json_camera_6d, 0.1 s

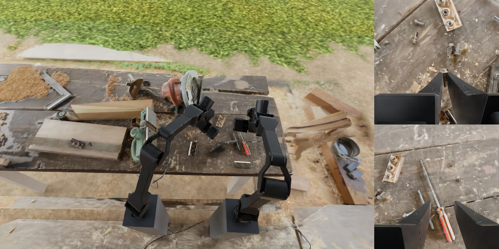R 313 19 976, 7 8 99, 98 15 -8, 31. L 92 15 1040, 28 26 93, 72 58 -38, 5. Camera 965, 1 -53 -85
{"right": {"position": [0.313, 0.019, 0.976], "rotation": [0.160, -0.985, 0.068, 0.985, 0.154, -0.083], "gripper": 0.031}, "left": {"position": [0.092, 0.015, 1.040], "rotation": [0.637, -0.771, 0.020, 0.718, 0.584, -0.379], "gripper": 0.005}}

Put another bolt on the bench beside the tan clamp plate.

{"right": {"position": [0.288, 0.018, 0.986], "rotation": [0.101, -0.993, 0.060, 0.994, 0.098, -0.052], "gripper": 0.043}, "left": {"position": [0.048, -0.005, 0.987], "rotation": [0.622, -0.782, 0.028, 0.733, 0.570, -0.372], "gripper": 0.000}}
